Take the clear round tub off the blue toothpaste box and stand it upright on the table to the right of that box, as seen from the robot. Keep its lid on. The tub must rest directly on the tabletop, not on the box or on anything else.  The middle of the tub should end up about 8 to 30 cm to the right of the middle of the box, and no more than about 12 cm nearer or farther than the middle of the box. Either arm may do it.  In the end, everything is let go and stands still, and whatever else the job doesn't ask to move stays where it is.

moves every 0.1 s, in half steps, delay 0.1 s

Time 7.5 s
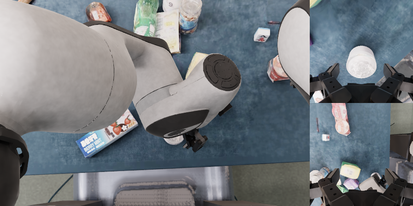C575 R561635303498600501498501400085e560551183 L512701282483598488559500420085e452554254

L494434496
L496470494
L496494498
L498506498
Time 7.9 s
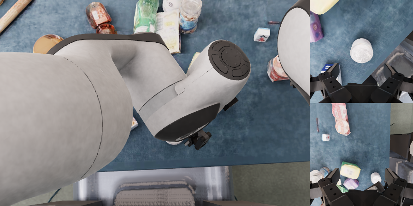C575 R561635303498600501498501400085e560551183 L511690282483598488559500419085e450548240

L500504500
hold
hold
hold
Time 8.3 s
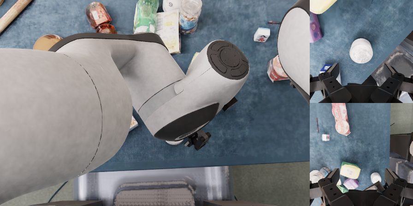C575 R561635303498600501498501400085e560551183 L511691282483598487559500419085e450548241

hold
hold
hold
hold
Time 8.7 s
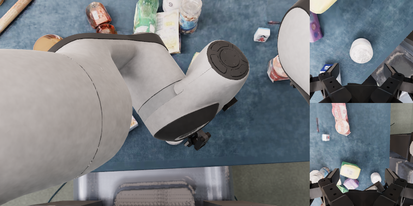C575 R561635303498600501498501400085e560551183 L511691282483598488559500419085e450548241

hold
hold
hold
hold
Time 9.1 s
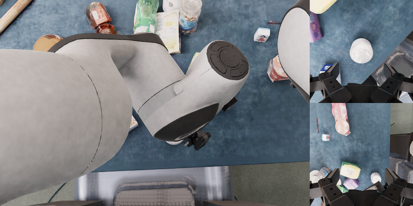C575 R561635303498600501498501400085e560551183 L511691282483598488559500419085e450548241

hold
hold
hold
hold
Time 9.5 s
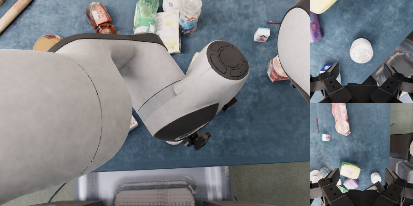C575 R561635303498600501498501400085e560551183 L511691282483598488559500419085e450548241

done
